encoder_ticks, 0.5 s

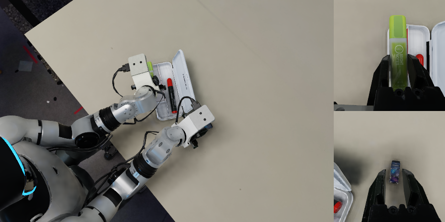R joints -57 4 -13 18 8 69 -25, 435 -116 57, 74 -11 -66, -11 -99 4, 24. L joints -63 -18 21 33 -32 13 84, 397 107 64, 41 49 -77, 89 -42 21, 25. Camera 258 -165 857, 14 19 -97, 79 -62 -1
1403,2098,1896,2257,2134,2828,1768,24,1329,1843,2282,2419,1684,2194,3004,25

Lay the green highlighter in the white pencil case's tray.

1397,2106,1890,2274,2125,2813,1750,23,1306,1828,2275,2442,1699,2164,3010,0
